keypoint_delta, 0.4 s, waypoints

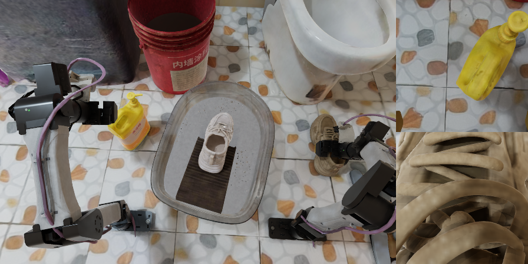R 536 867 323, 0 93 38, 100 1 -4, 93. L -300 600 339, -1 87 49, 100 1 -1, 94. Camera 922, 1 91 42, 100 -1 0

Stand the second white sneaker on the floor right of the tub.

R497475495495500496504502494 L500500500505500500496500500
